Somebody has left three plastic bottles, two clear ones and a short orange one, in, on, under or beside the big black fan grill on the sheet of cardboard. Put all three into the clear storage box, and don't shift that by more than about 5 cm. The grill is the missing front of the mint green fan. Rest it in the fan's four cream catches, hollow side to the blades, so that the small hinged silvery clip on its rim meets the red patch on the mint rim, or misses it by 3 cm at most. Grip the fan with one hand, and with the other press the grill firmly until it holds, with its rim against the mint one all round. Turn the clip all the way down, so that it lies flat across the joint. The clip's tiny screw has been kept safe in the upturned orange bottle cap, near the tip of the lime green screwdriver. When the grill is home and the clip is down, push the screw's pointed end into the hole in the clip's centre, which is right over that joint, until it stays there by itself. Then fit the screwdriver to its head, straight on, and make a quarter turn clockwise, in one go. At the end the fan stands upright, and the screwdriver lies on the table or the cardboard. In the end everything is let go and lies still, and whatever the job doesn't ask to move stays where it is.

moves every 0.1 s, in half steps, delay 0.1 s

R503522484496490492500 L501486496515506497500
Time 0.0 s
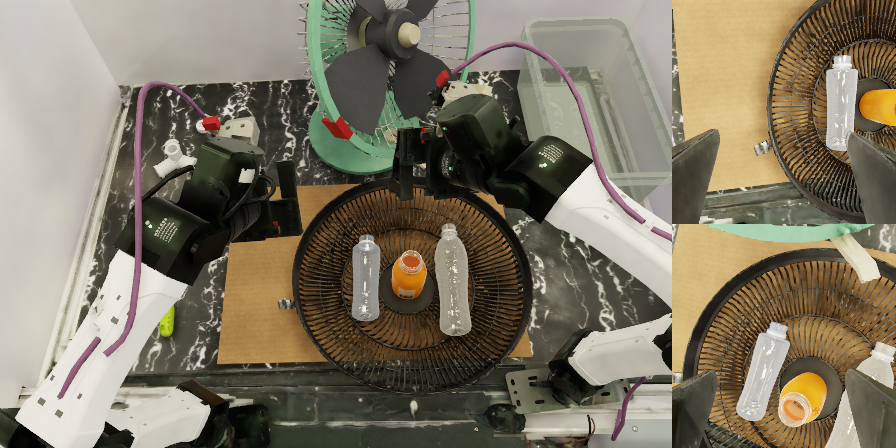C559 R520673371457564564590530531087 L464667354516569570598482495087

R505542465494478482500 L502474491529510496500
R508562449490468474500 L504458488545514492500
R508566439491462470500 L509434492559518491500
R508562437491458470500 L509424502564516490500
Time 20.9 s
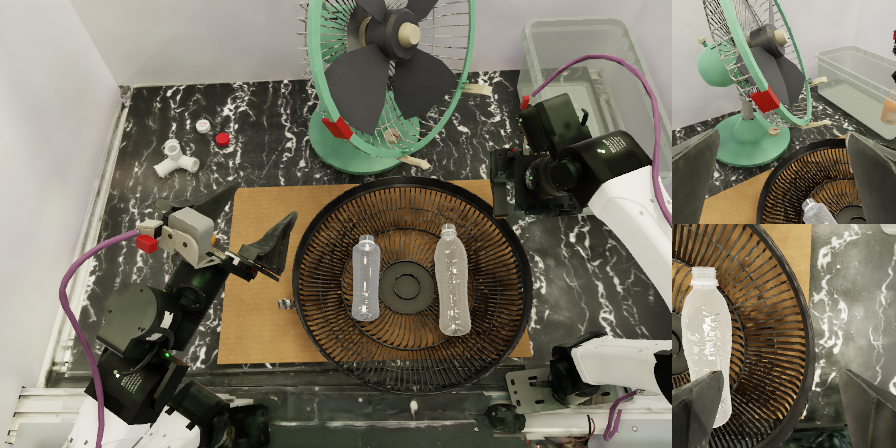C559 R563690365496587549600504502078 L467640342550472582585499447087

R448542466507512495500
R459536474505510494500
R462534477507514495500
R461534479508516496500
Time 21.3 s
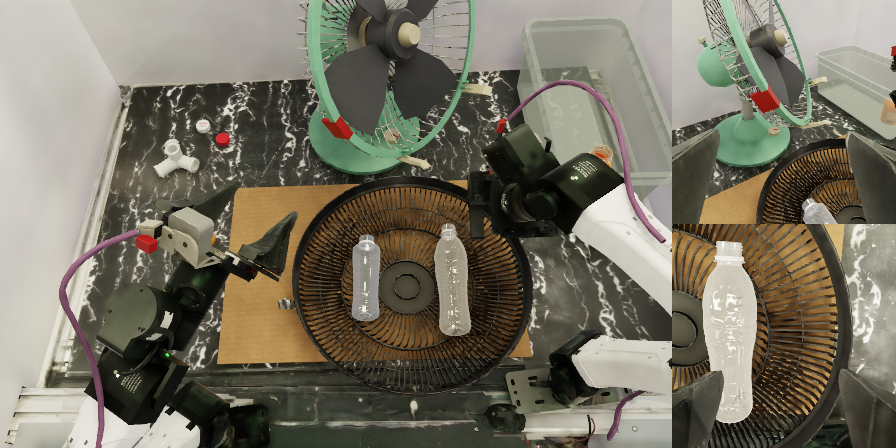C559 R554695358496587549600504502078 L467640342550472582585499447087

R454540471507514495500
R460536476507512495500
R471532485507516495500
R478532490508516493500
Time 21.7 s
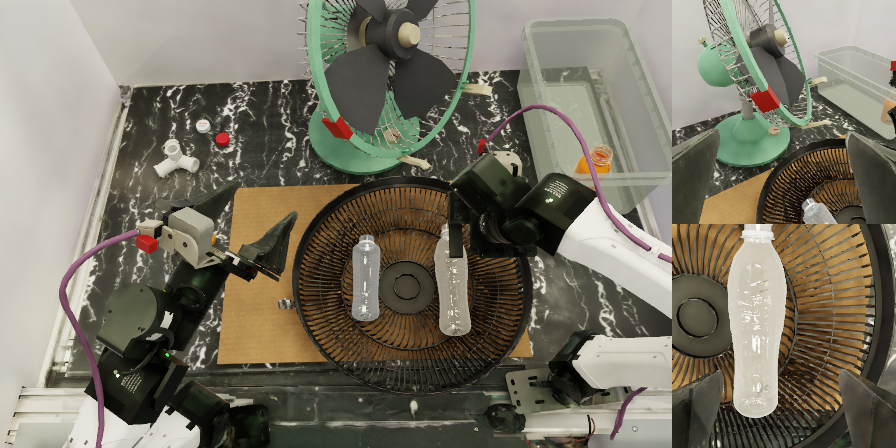C559 R546698352495586550600505501078 L467640342550472582585499447087

R478534490506514492500
R482532491505510491500
R488526496505510491500
R494524501506510489500
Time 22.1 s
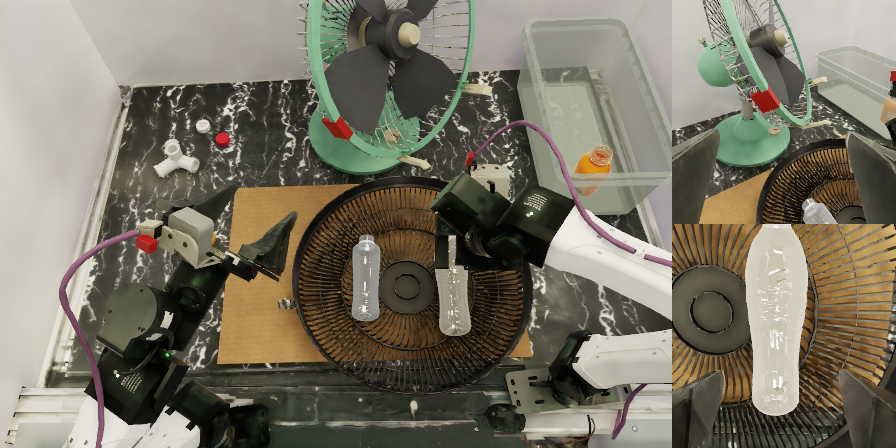C559 R541701349496586551600506498078 L467640342550472582585499447087

R497524500506508489500
R497524500506506489500
R498524499506506489500
R498524499506506489500
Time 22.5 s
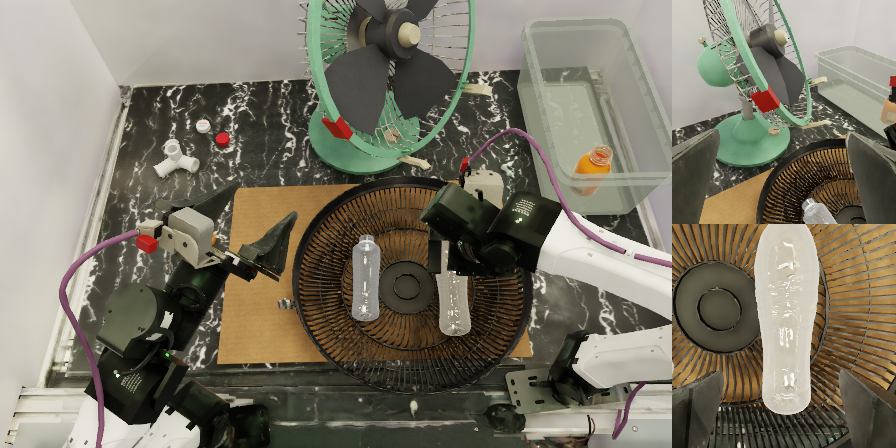C559 R539702348496586551600506497078 L467640342550472582585499447087

R503522503504504488500
R508520506504504488500
R511518509504504488500
R511516509504504488500
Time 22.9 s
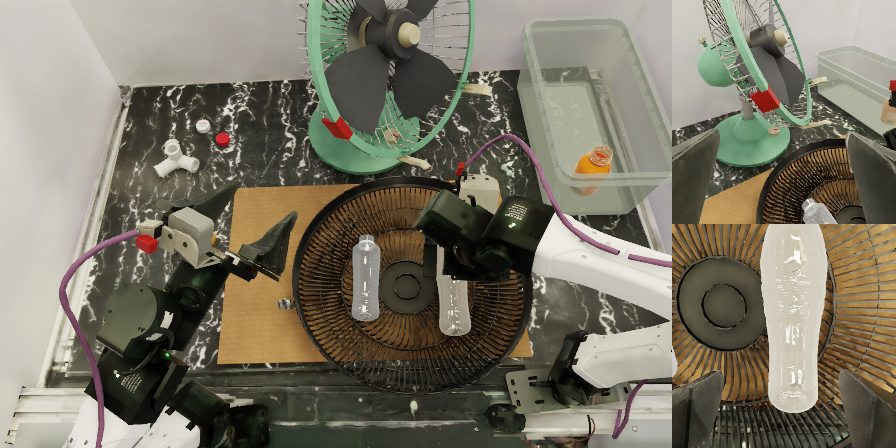C559 R537703347496586551600507496078 L467640342550472582585499447087

R511516509504504488500
R511516509506502487500
R511514506504502488500
R509508505503500493500
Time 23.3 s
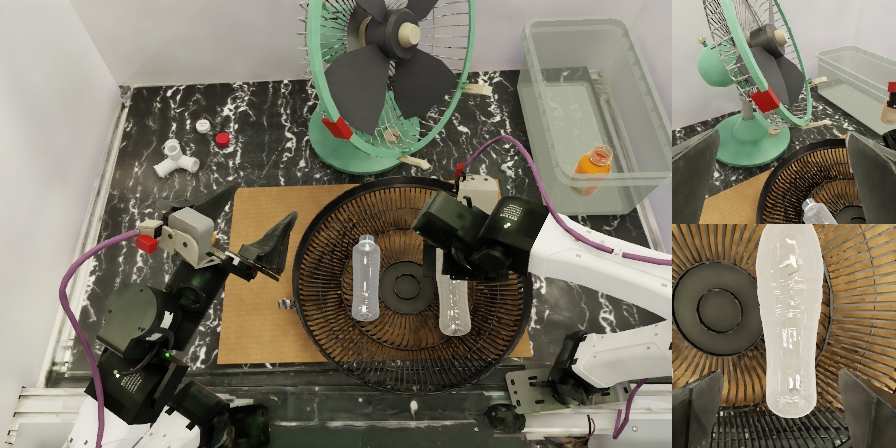C559 R538705347500585552600503495078 L467640342550472582585499447087

R505502504
hold
hold
hold
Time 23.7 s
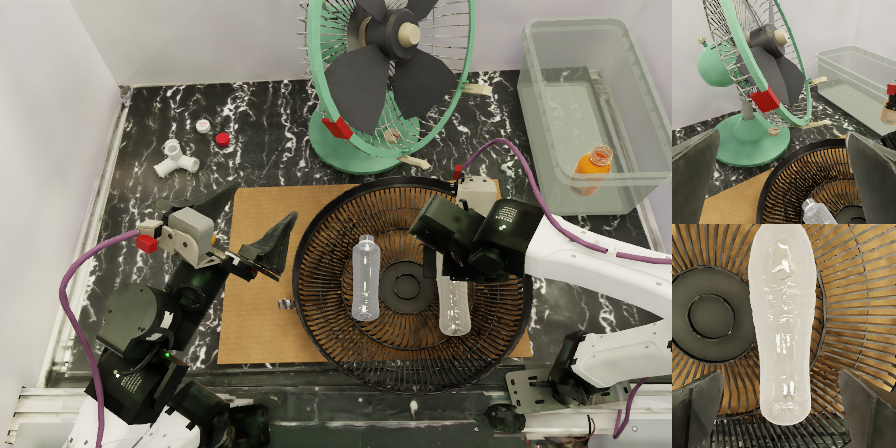C559 R539705348502585553600501495078 L467640342550472582585499447087

hold
R500530500
R500560503
R500558503
R494558511500496503500
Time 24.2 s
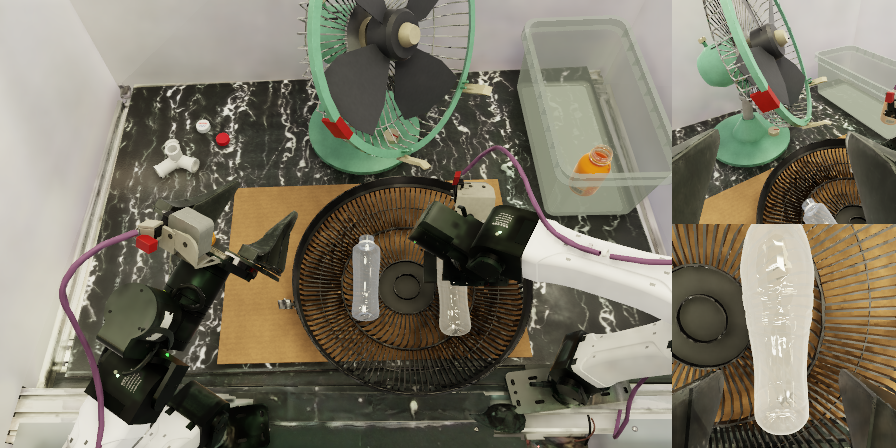C559 R541712347504585552600499495078 L467640342550472582585499447087

R484556520502496507500
R487564528502496507500
R491564536
R487548538502496507500
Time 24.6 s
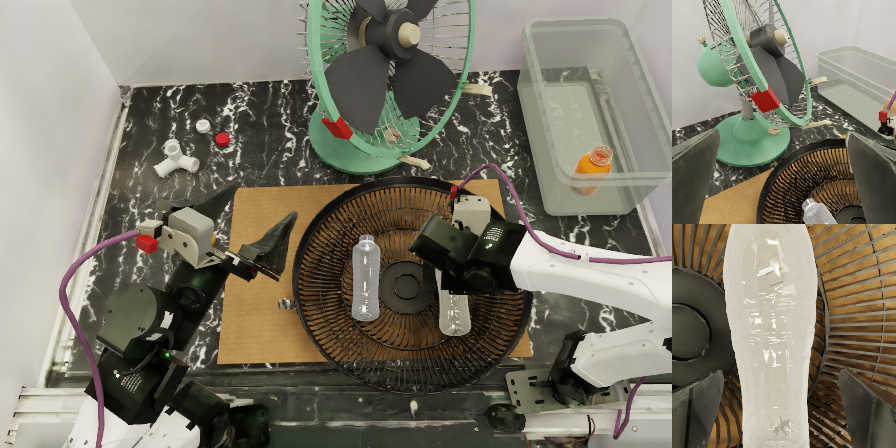C559 R541722349504585553600498495078 L467640342550472582585499447087

R481536536501494508500
R480522522499494507500
R481512513499494507500
R486504504498494506500
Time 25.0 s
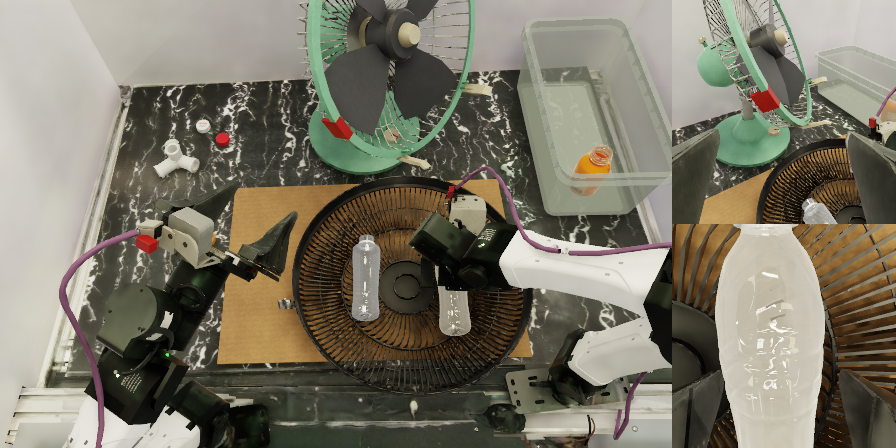C559 R540727354503584554600500495078 L467640342550472582585499447087

R492502501496496505500
R494502498495496503460
R494502498495496503460
R494502498496496502460
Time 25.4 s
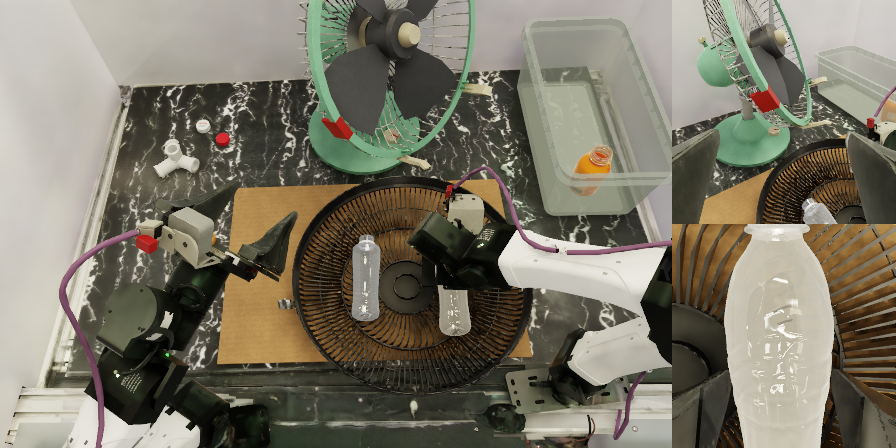C559 R539727354501584554600501496055 L467640342550472582585499447087

R496500499496498502460
R497500497497498500460
R498500499499500502460
R498480499
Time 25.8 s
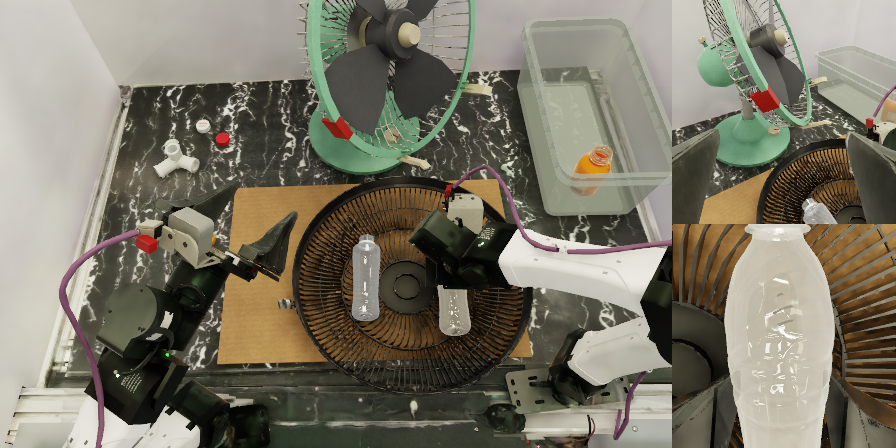C559 R539727354501584554600501497055 L467640342550472582585499447087

R498458499
R498438499
R499418502
R499428504
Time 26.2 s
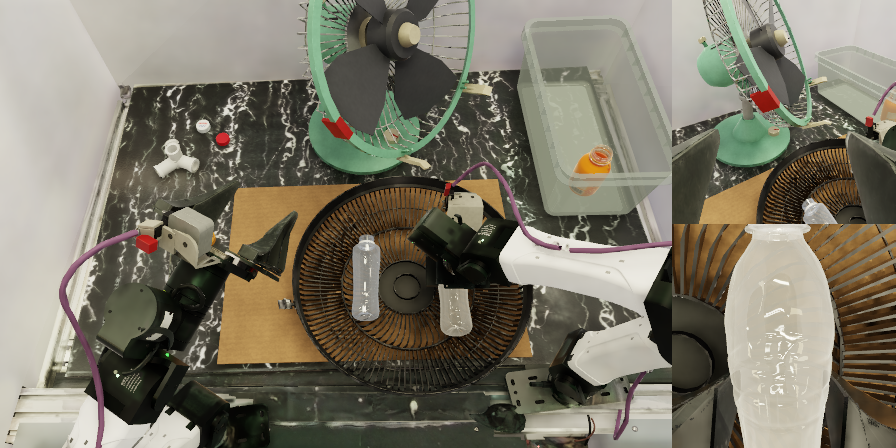C559 R538723353500585552600501498055 L467640342550472582585499447087

R503450503
R508474499
R507482501
R502480504
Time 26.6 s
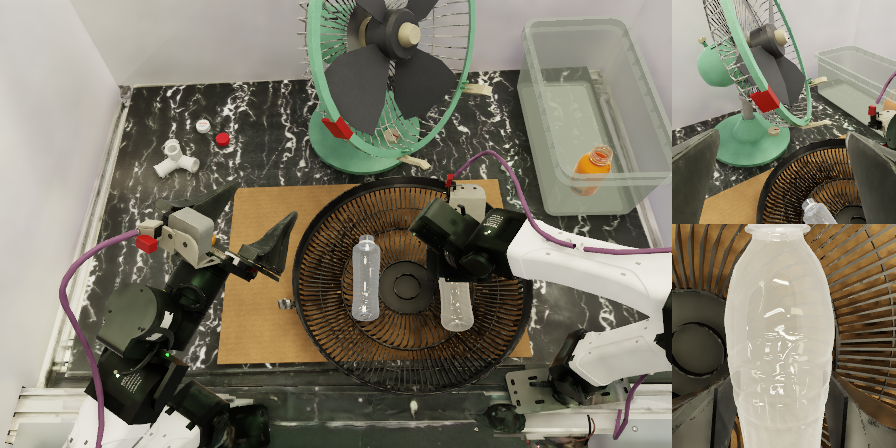C559 R539719353500586552600501498055 L467640342550472582585499447087

R501480506
R499480507
R498482509
R499488507
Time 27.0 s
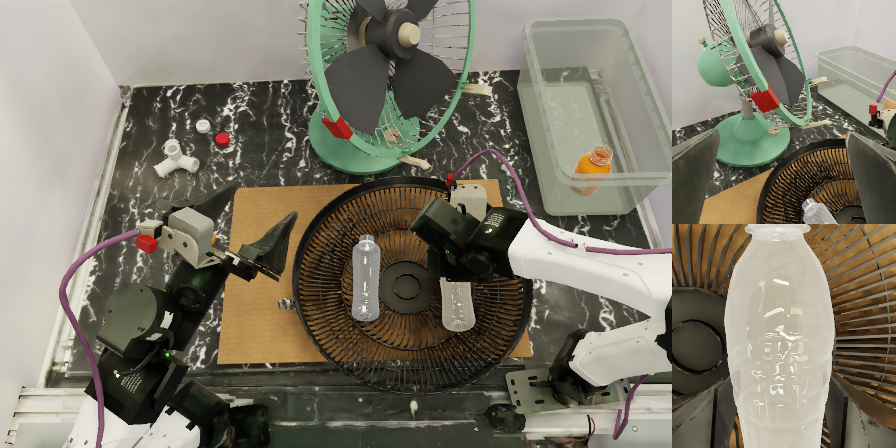C559 R539717353500585552600502498055 L467640342550472582585499447087

R501494506
R502498504
R502500504
hold
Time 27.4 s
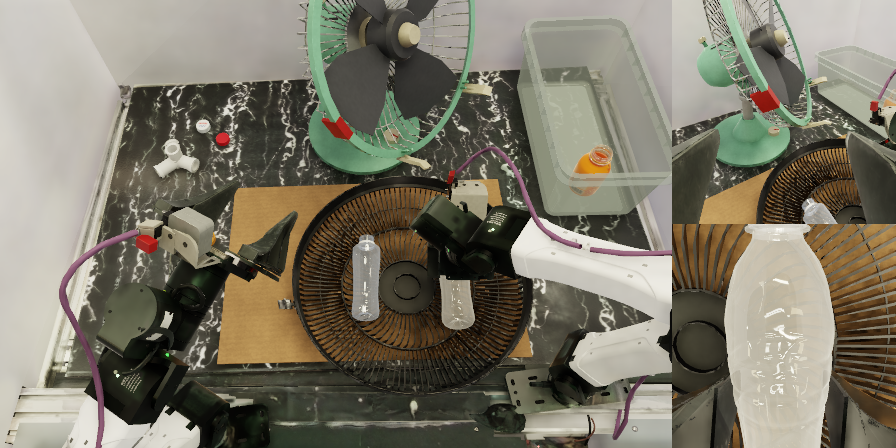C559 R539716353500585553600502497055 L467640342550472582585499447087

hold
hold
hold
hold
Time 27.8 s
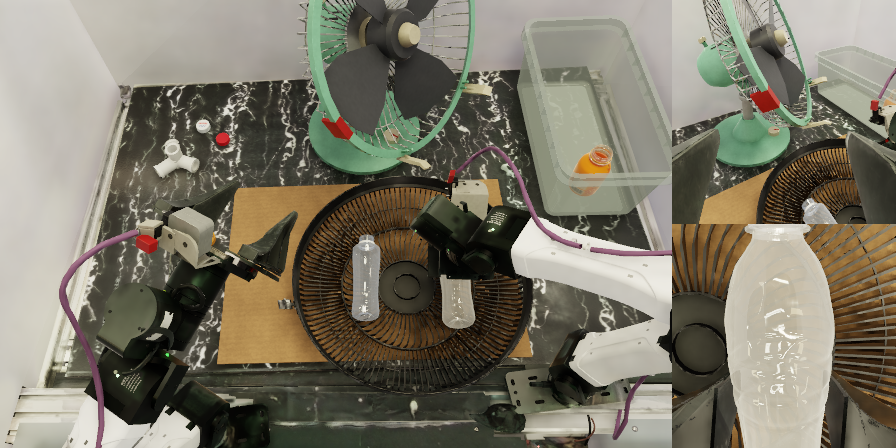C559 R539716354500585553600502497055 L467640342550472582585499447087

R524474530
R551448562503502500490
R573422588
R576412590504496498490
R573416582501488498490
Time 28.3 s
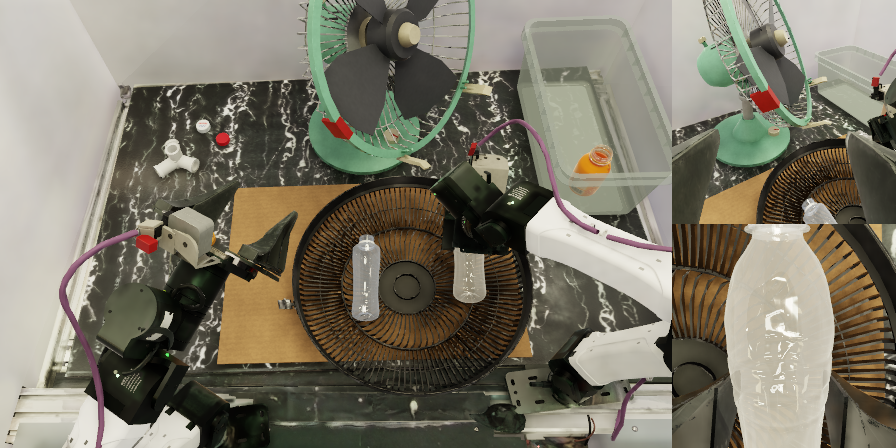C559 R549706367505582557599503487055 L467640342550472582585499447087

R569422577500484497490
R569428577497484497490
R567434580495482496490
R556448571494482498490
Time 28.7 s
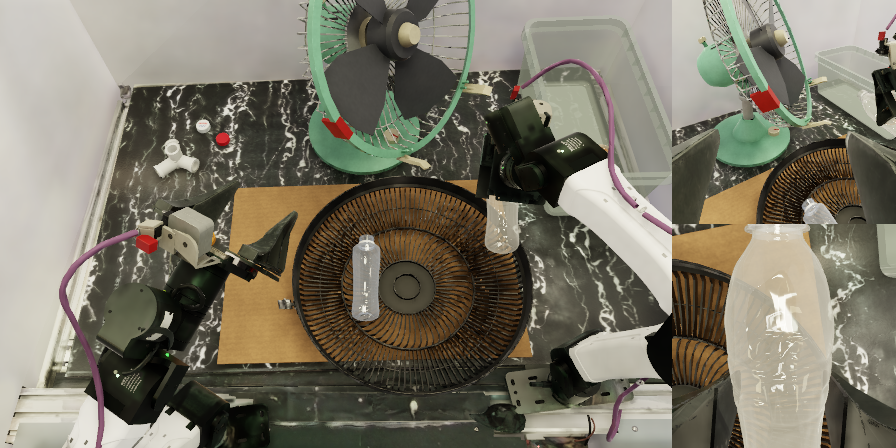C559 R563691382507579561599502485055 L467640342550472582585499447087

R546460561494482498490
R538468551496482499490
R521480535494482501490
R523480539497484503490
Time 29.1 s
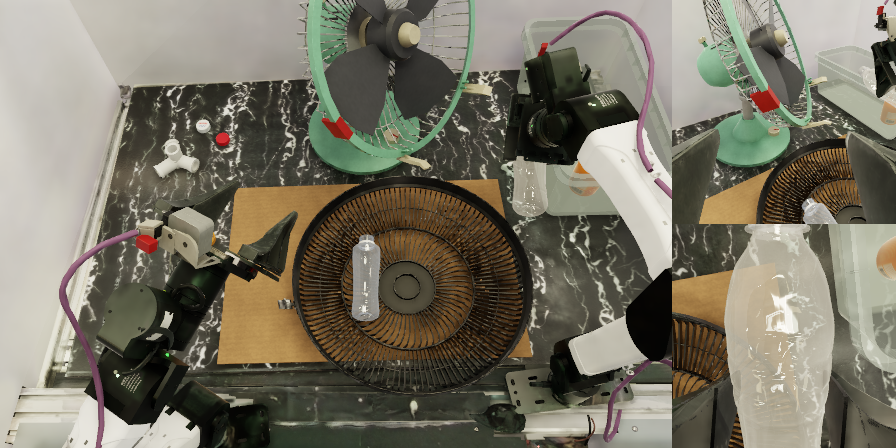C559 R573684392509579561599500486055 L467640342550472582585499447087

R529478544497486503490
R537472556499488504490
R528478548500488503490
R529484547500488503490
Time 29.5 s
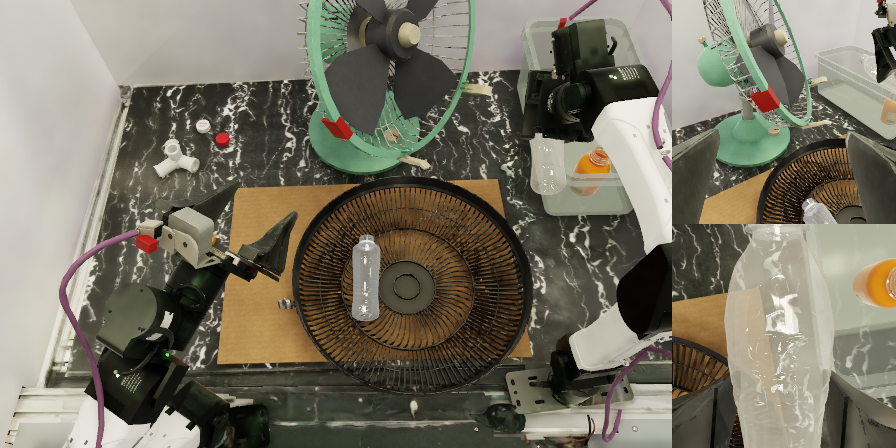C559 R580679400510578562599499485055 L467640342550472582585499447087

R531488548500488503490
R542484560502490504490
R532488552503490505490
R532494552503488505490
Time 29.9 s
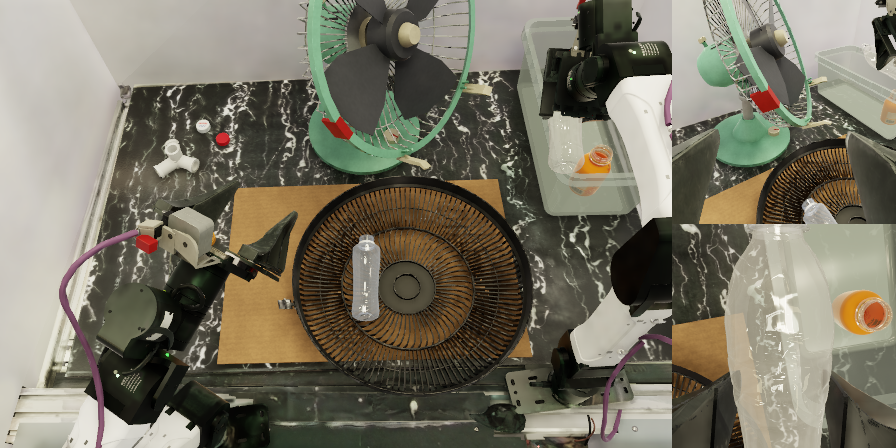C559 R589676408511577563599499484055 L467640342550472582585499447087

R531498554503486505490
R543496568506488505490
R534500556506488505490
R534506556506488505490
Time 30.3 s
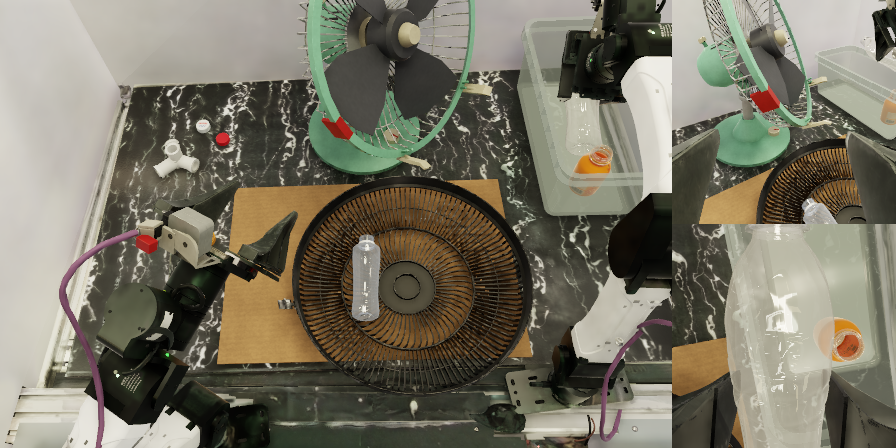C559 R597675415511576563599499484055 L467640342550472582585499447087

R533506560509488505490
R540498571513488503490
R535500565513488503490
R529502560512488502490
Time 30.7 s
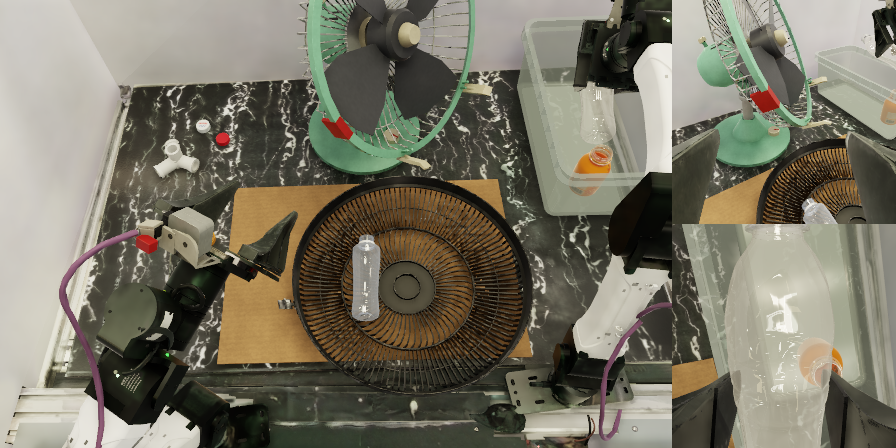C559 R605677422512576564599499483055 L467640342550472582585499447087

R520498555513488503490
R517494555513488503490
R517496549512488504490
R513498544512488504490
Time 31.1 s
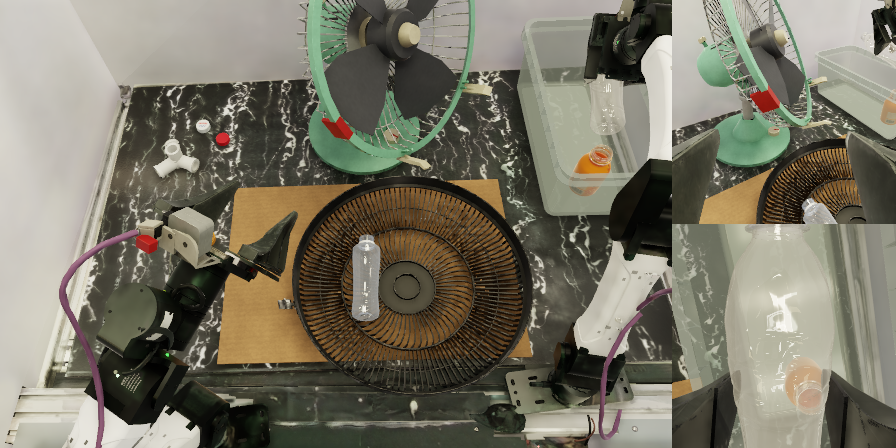C559 R610677427512574566599499483055 L467640342550472582585499447087

R507500539510488503490
R502498535510488503490
R501494537510488503490
R504496537512490504490
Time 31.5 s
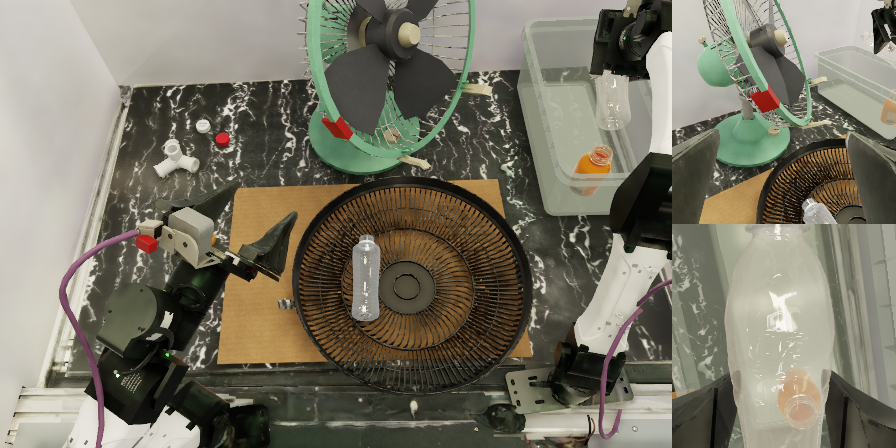C559 R612678430512574566599499484055 L467640342550472582585499447087

R505496535510490503490
R502500530509490505490
R497498526509490505490
R492498522507490503490
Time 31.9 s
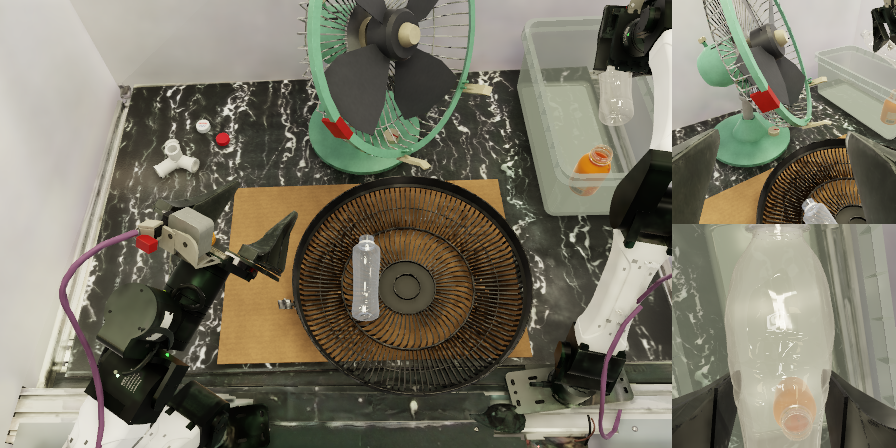C559 R614678432512573567599499483055 L467640342550472582585499447087

R491496521507490503490
R489496520507490503490
R489496520507490503490
R491498518507490503490
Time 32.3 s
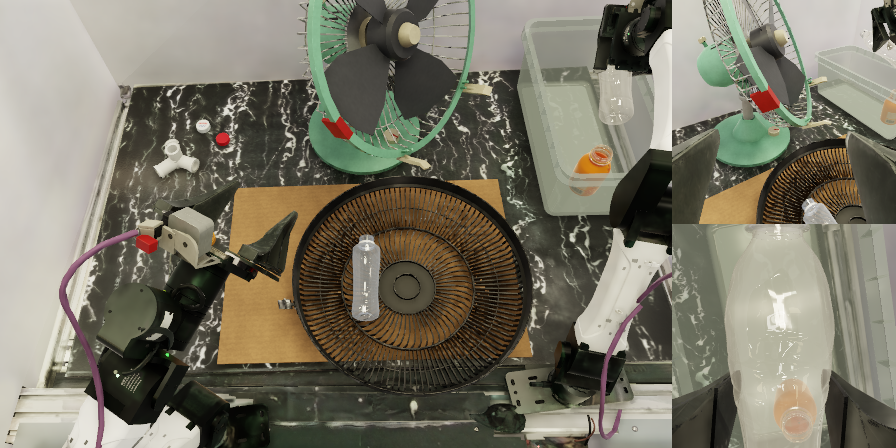C559 R613678432510573568599500485055 L467640342550472582585499447087

R493498515506492502490
R497500510504496501490
R500502503
hold
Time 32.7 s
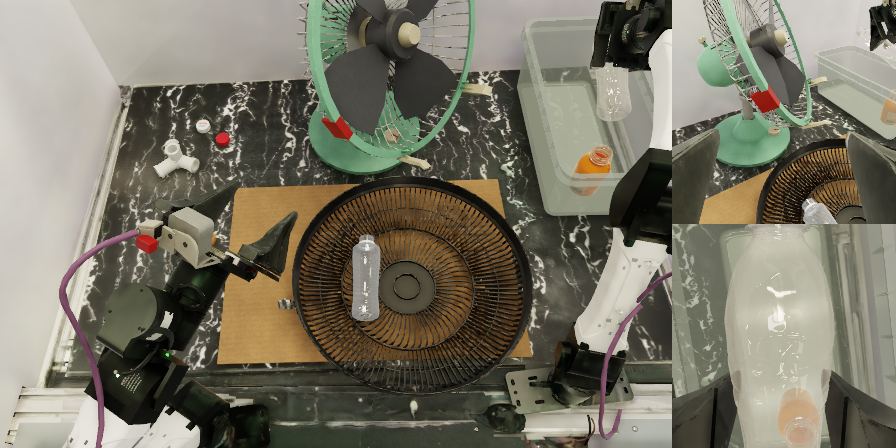C559 R612677435507570571599502488055 L467640342550472582585499447087

R503506497
R501506496
R499508494
R499508494
R499508494
R499506494
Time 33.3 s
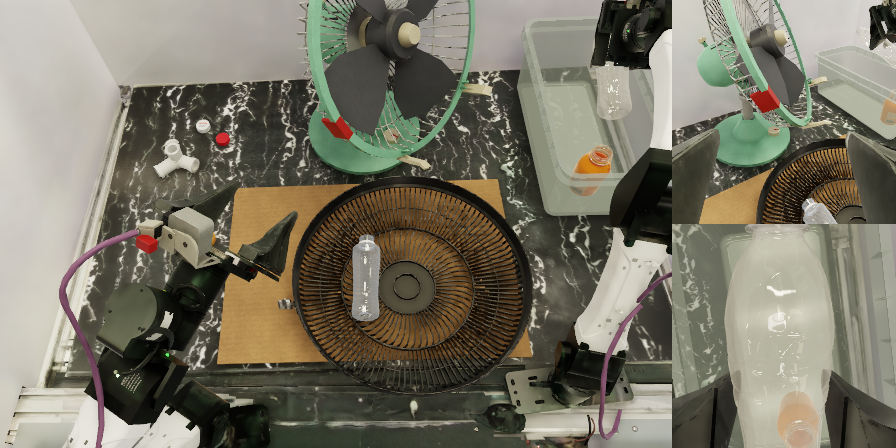C559 R613677435507570571599502488055 L467640342550472582585499447087

R501502496
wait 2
R506526512495496491490
R510552526491490482490
R514572537489486476490
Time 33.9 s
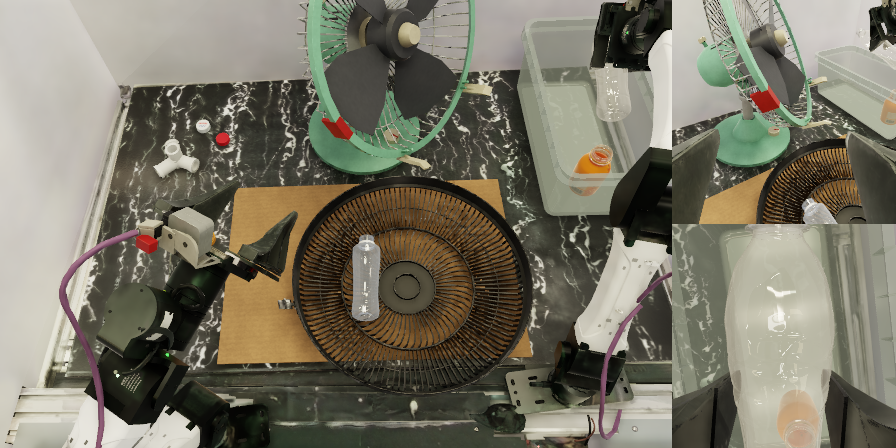C559 R613679435508571570599500489055 L467640342550472582585499447087

R516594544485486475490
R516600544483484473490
R510594544486484473490
R507590539486486479490
